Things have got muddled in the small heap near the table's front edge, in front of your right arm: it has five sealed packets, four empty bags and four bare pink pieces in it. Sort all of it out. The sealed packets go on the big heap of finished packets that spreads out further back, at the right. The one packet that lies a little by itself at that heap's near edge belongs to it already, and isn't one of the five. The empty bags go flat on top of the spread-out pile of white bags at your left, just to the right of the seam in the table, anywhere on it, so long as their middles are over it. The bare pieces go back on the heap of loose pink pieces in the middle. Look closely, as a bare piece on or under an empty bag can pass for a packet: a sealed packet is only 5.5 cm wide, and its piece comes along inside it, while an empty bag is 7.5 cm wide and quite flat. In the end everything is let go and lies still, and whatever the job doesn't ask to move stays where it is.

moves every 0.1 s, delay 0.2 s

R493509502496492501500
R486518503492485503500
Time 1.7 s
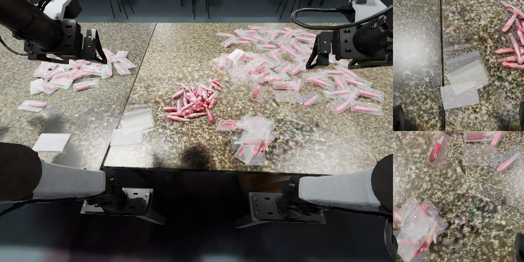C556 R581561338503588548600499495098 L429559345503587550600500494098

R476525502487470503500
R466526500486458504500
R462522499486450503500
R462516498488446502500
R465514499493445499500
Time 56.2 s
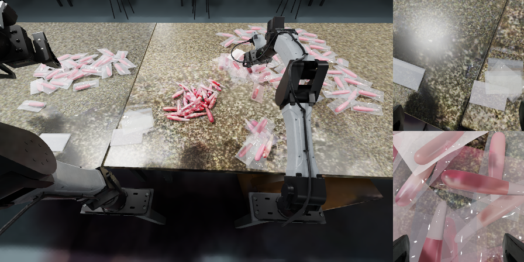C556 R567625434480579557595501532078 L402559336483587546594500535098

R488463433498502500500
R486481426500509500500
R484498424500515500500
R482512424498521501500
R485516423496526501500
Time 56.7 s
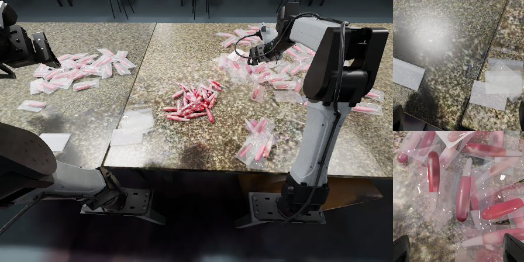C556 R565606411482579559596501528078 L402559336483587546594500535098

R490514425497531502500
R494510426498534502500
R496509427498537503496
R498510427499538503500
R499513425498539503495
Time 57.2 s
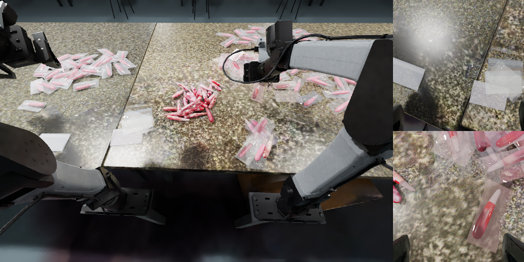C556 R554604377499577564600504496077 L402559336483587546594500535098

R501515424498539503500
R505515426499539502500
R510515427500539501500
R515514436501537500500
R518512446503535499500
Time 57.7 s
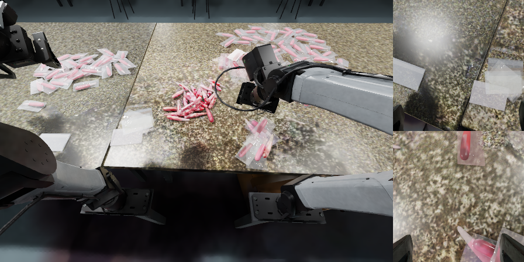C556 R550605347518580557593506463073 L402559336483587546594500535098

R518510463504529499500
R517509474504524498500
R514509486503516498500
R510509493502510497500
R509509496500505495500
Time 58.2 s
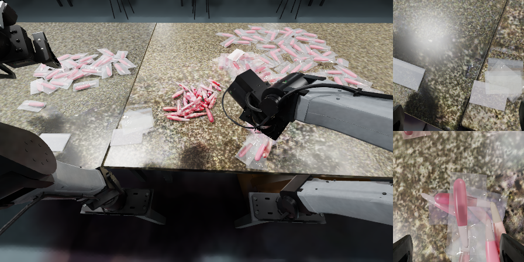C556 R553606328534580548574509433073 L402559336483587546594500535098

R508510496499503494500
R508510495498502494500
R507510495497501494500
R506508497497500494500
R504506498498500496500
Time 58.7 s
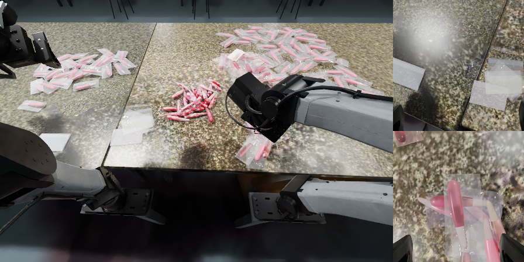C556 R554606328536580549571510430073 L402559336483587546594500535098

R502505498498500497500
R501502499
hold
hold
hold
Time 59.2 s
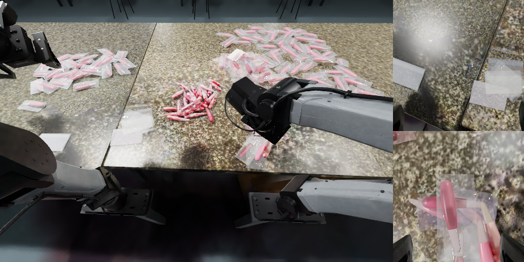C556 R555608327540579547571506430073 L402559336483587546594500535098

R521514502498504499500
R542529503495509498500
R538535515496502500500
R518531527499490504500
R503525525499485504500
R499523515495486501500
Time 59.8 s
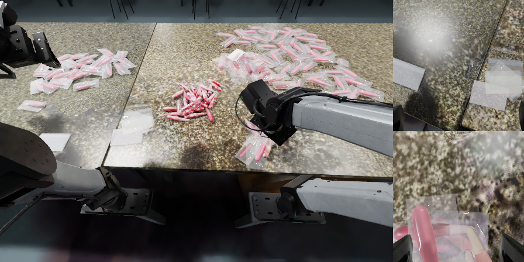C556 R566617334542578547564511424073 L402559336483587546594500535098

R497518508495489501500
R497514506497493501500
R498511503498495501500
R498510502498497501500
R498507503499497502500
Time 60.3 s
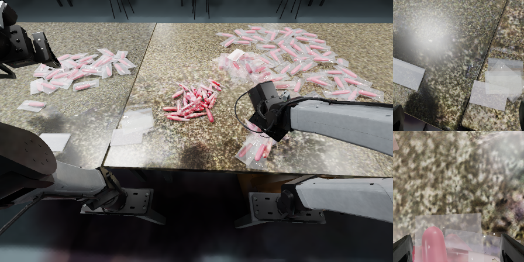C556 R566623338537579549572509431073 L402559336483587546594500535098

R498505505500498502500
R498504504
R498503502
R499502501
R499502501
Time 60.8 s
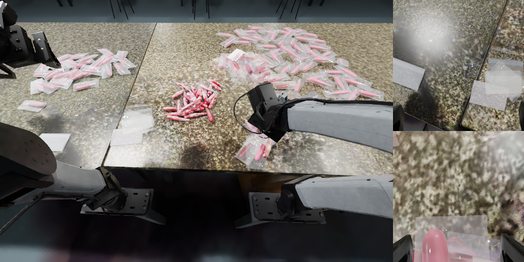C556 R566625339537579550572509431073 L402559336483587546594500535098

R499502501
R499502501500498502495
R498501501500498502495
R498501500500499502494
R498500501500499502494
R498500501500500501494
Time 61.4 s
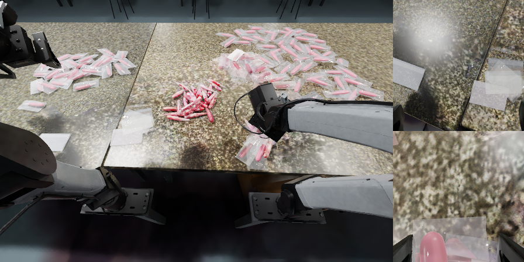C556 R566625339536579550573509432068 L402559336483587546594500535098

R498500500500500501494
R498499501501500501494
R499499501501500501494
R499499500501500500494
R499499500500500500494
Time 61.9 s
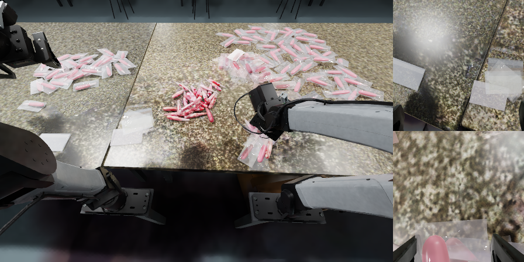C556 R566626339535580550573510432058 L402559336483587546594500535098

R500499500500500500495
R501499500500501500495
R498479507504500501507
R496458515508500503500
R496451514506500502500
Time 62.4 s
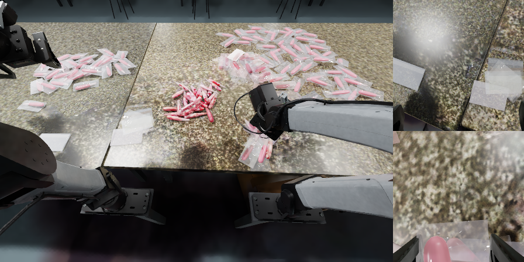C556 R566626339535580549573510432056 L402559336483587546594500535098

R498453511504501501500
R501470503500501499500
R502479502500501499500
R501484504
R500486507503500500500
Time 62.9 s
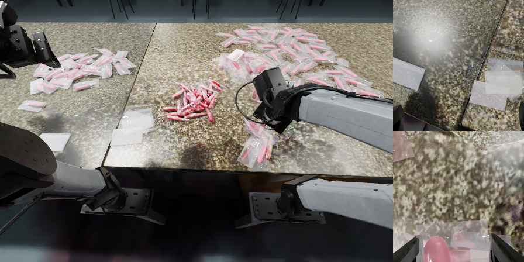C556 R566614338534581548573509433056 L402559336483587546594500535098

R500487508504501500500
R500487508504501500500
R500487508504501500500
R500487508504501499500
R501490506503501499500
R502494503
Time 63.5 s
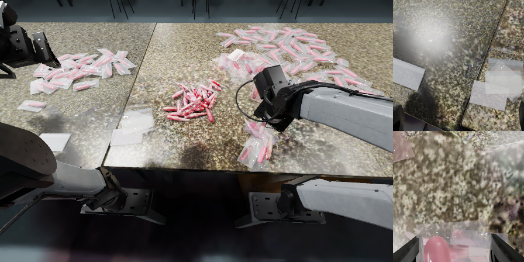C556 R565613339534581548573510433056 L402559336483587546594500535098

R502497501
R502498500
hold
hold
hold
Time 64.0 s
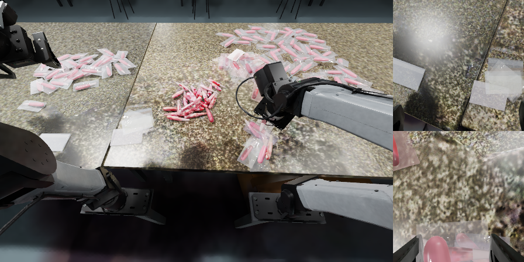C556 R566611340535580550573510432056 L402559336483587546594500535098

hold
hold
R509500519499502500500
R518501538498504499500
R520502560498500498500
R517504568497493497500
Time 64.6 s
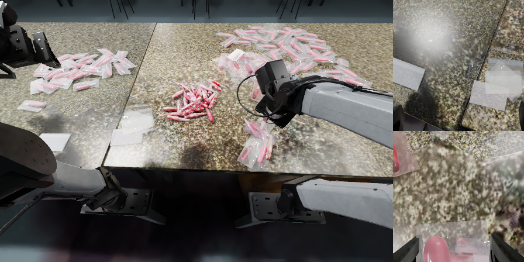C556 R568609343537579550571511430056 L402559336483587546594500535098

R515503574497487496500
R515503576497485495500
R515504577497483494500
R515504577497483494500
R515504578498483494500
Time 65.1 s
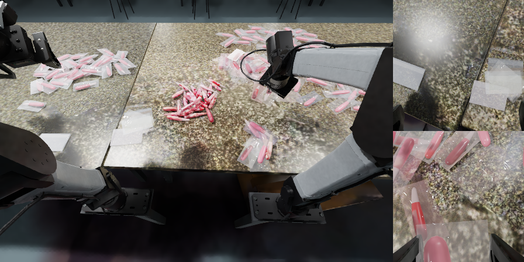C556 R578606378539575554573510433056 L402559336483587546594500535098

R515503579499484494500
R515504580500484494500
R515505581500485494500
R514515577498486495500
R513523574497487496500
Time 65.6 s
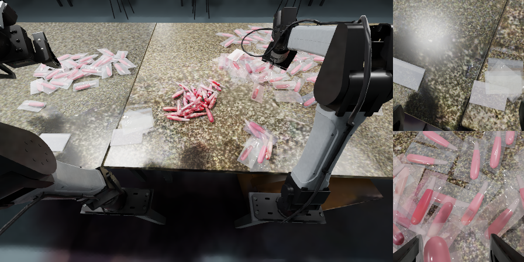C556 R587602412537569562583506444056 L402559336483587546594500535098

R509541555494490498500
R506554538491492500500
R502554523491493501500
R501546518495494501500
R500534511496495501500
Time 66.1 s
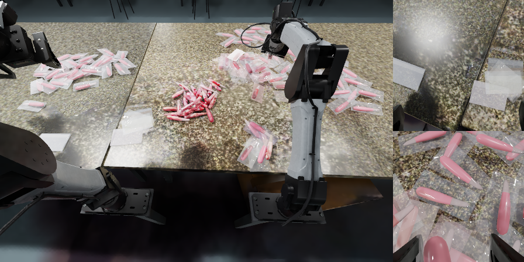C556 R592610433535570562587501450056 L402559336483587546594500535098

R499526506496496501500
R499522503497497501523
R499521502497497501523
R499522500497497501513
R499522500496497501500
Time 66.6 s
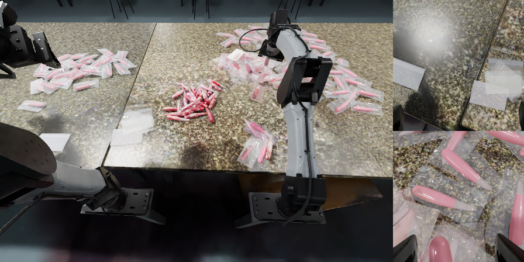C556 R592616437534571561588500452071 L402559336483587546594500535098

R498524499495497501500
R498522498495497502500
R499519500497497502500
R499512500
R500508500
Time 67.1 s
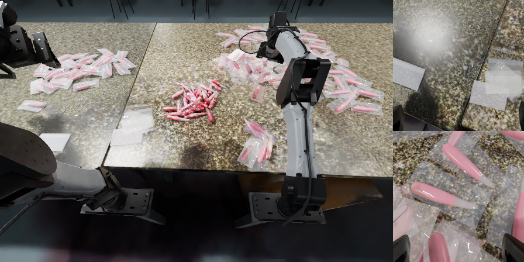C556 R592620437533573561588499453077 L402559336483587546594500535098

R499508499
R499507499
R499507499
R500505499
R500503499
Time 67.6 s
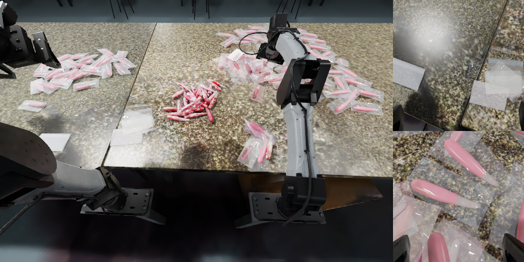C556 R592620437531573561589500454077 L402559336483587546594500535098

hold
hold
hold
R500498500
hold
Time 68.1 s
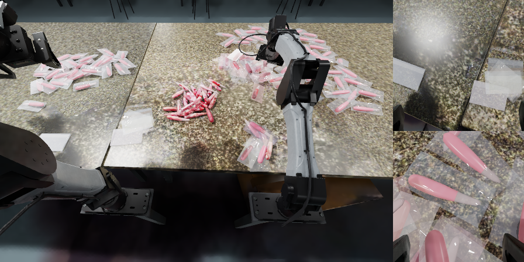C556 R592622437531574560589500454077 L402559336483587546594500535098

R500498500
R500495500
R500495501
R500495500
R500494501
R500495500
R500494501
R500495500
R500495501
R500495500
R500495501
R500495500
R494478483497500500500
R488462465494499500500
R484449448496499500500
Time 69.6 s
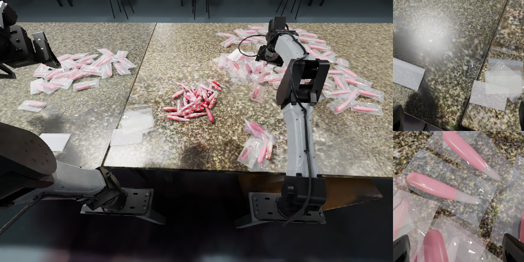C556 R592623436531575559589499454078 L402559336483587546594500535098

R480440443
R476453437502500500500
R475473432499500502500
R476491428495500503496
R477498426493501504500
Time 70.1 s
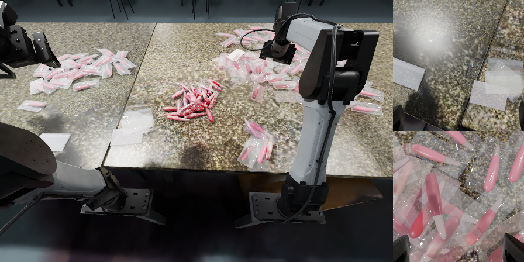C556 R586607413530578555590497456078 L402559336483587546594500535098

R476497426492500504492
R474496425491500505494
R474497424490500506492
R473499423490500507494
R472501423489499507492
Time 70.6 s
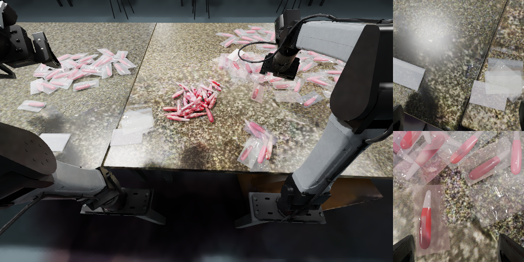C556 R577604381526586545590495457069 L402559336483587546594500535098

R471503422489499507495
R471504422489499507493
R472505421488499507494
R473505423489500506492
R475506426489500506494
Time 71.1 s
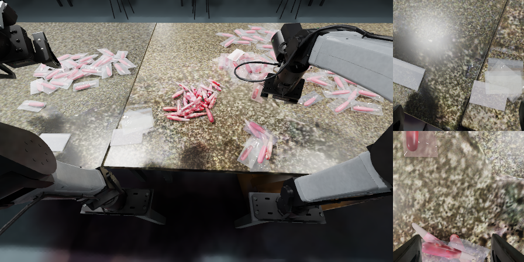C556 R566603346519594530592494461057 L402559336483587546594500535098

R480507435490503505500
R485508444491506504500
R491508460493507503500
R495507472494508502500
R497506484496506502500
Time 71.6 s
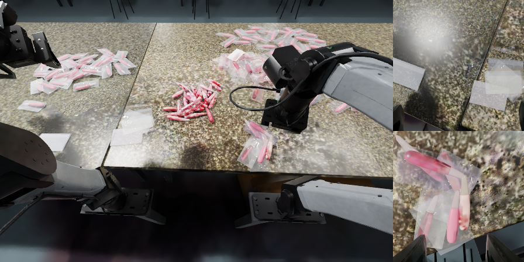C556 R558602318514597517593493463050 L402559336483587546594500535098

R498506490497504501500
R498506493497502500500
R499506494497501500500
R499506495496501500500
R500506494496500500500
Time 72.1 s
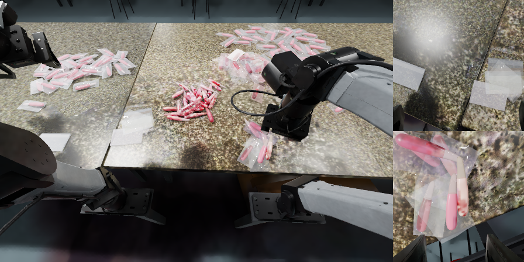C556 R557602314513598515590494458050 L402559336483587546594500535098

R499505496
R499504497
R500503499
hold
hold
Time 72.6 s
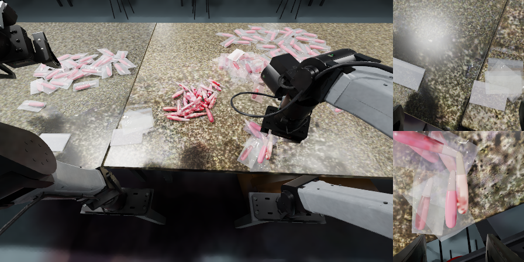C556 R557604313513598513590494458050 L402559336483587546594500535098

hold
hold
R510523486500503501500
R520547472499506502500
R512553483504501508500
R497545504511494513500
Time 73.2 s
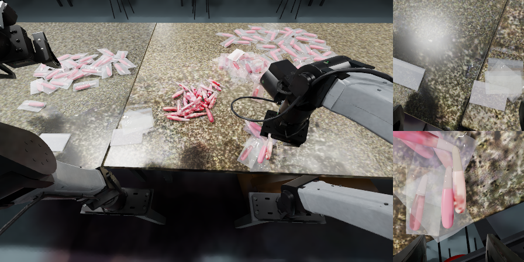C556 R560612308513599510589492455050 L402559336483587546594500535098

R491531513510491511500
R493522508506492506500
R495513506503495503500
R497509505502497502500
R499507504
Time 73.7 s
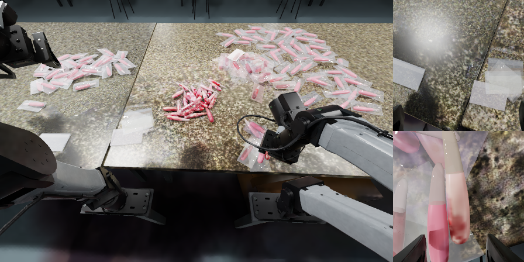C556 R560626310502598521590507458050 L402559336483587546594500535098

R499506504
R499505505502499500500
R499503506503499500500
R500501505
R500500504
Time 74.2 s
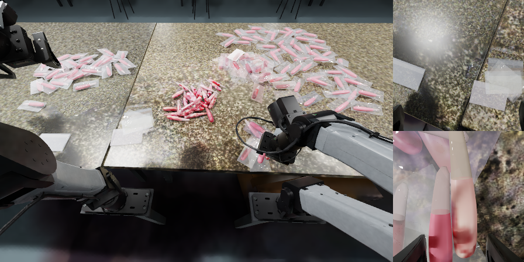C556 R559629311500597523591509459050 L402559336483587546594500535098

R500499504
R500499504
R501499504
R501498504502500500495
R500499502501499500495
R500499502501499500494
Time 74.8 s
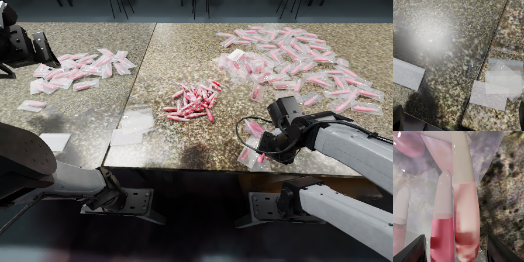C556 R559630312500597524591510459049 L402559336483587546594500535098

R500499501501499500494
R500499501500500500494
R501500500500500500494
R500500500500500500494
R500499501500500500494
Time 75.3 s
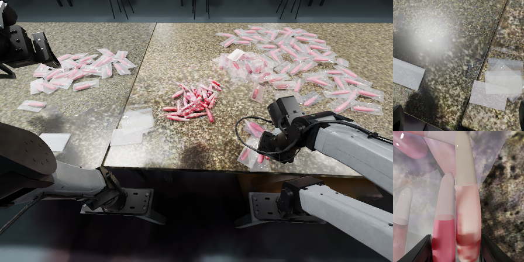C556 R559629312500597524591510460038 L402559336483587546594500535098

R500500500500501500494
R500499500500501500495
R500499501500501500507
R498476510504500501500
R496451520509500502500
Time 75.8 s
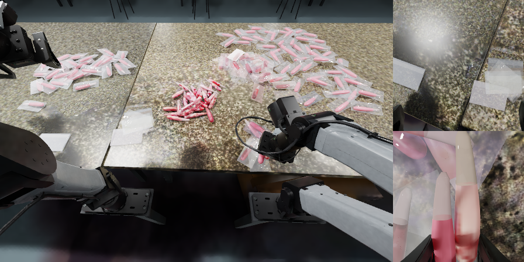C556 R559629312500597524591510460037 L402559336483587546594500535098

R496443517507500502500
R498446509504500501500
R501466498499500500500
R501476498500500500500
R500485501
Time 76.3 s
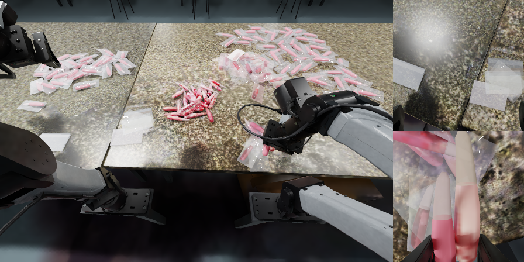C556 R559614313500597523591509460037 L402559336483587546594500535098

R499489503
R499490505
R499490504
R499490504
R499491504
R499493504
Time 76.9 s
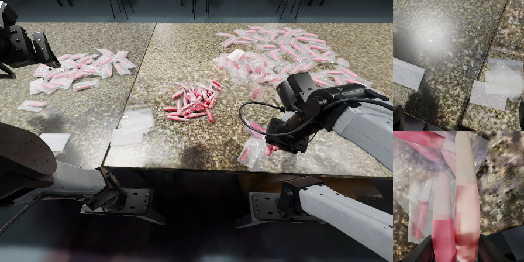C556 R559613312500598522591509460037 L402559336483587546594500535098

R499496502
R500498501
hold
hold
hold
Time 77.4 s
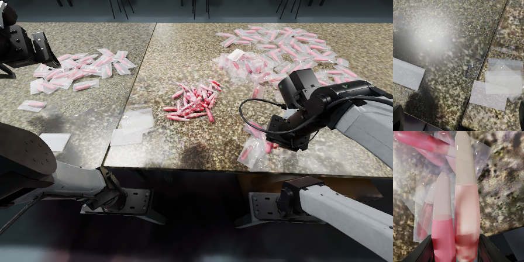C556 R559611313500597524591510460037 L402559336483587546594500535098

R485499515497496499500
R471499529494491498500
R457501548495488498500
R452503557498488498500
R448500562501485498500
R446499563501482498500
R446500563501478497500
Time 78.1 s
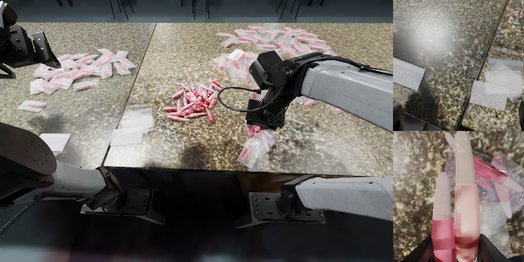C556 R544610330498598520596507474037 L402559336483587546594500535098

R445502563501475496500
R443503562502473496500
R443505559501473496500
R448514551499475495500
R452522546497478495500
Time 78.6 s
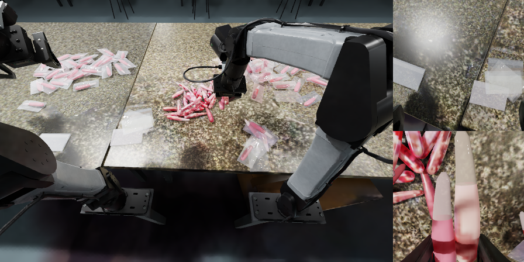C556 R519608361495598521600504505037 L402559336483587546594500535098

R463533532494484495500
R471540523494490495500
R479538514495494497500
R483534511498497498500
R487524507
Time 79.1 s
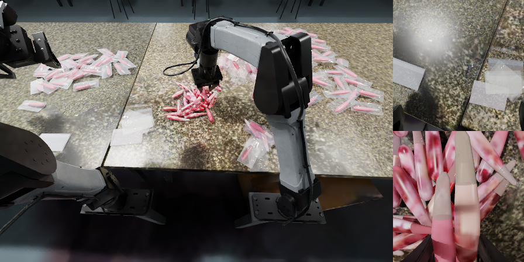C556 R507616376497599516597500523037 L402559336483587546594500535098

R489518505500499500500
R491514502500499500518
R493512499499499500518
R494512497498499499510
R494512497
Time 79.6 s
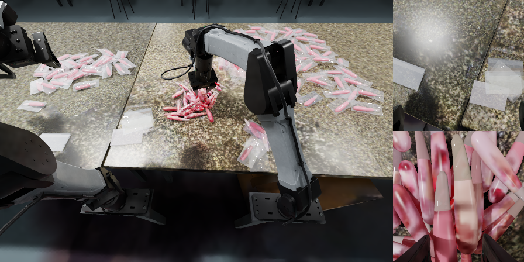C556 R504621380496599517597500524053 L402559336483587546594500535098

R494513497
R494514496
R495512497
R497507498
hold
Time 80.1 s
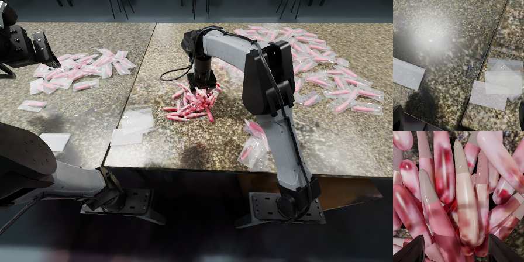C556 R503623379497599516597499525053 L402559336483587546594500535098

hold
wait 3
R506478493
R511457484
R528450460499501500500
R541444443499502500500
